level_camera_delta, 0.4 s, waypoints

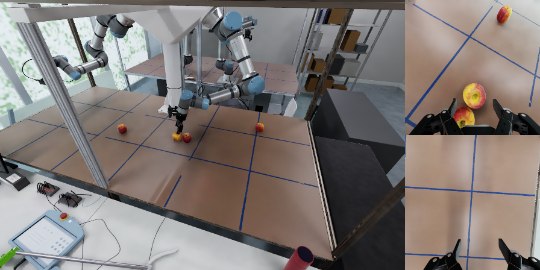R -1192 690 1473, -4 100 2, -97 -5 22, 87. L -182 801 1140, -28 96 8, -20 -13 97, 87. Camera 899, 0 60 80, 100 -1 0

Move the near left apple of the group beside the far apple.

R500500500500500500501 L491579509501500499499
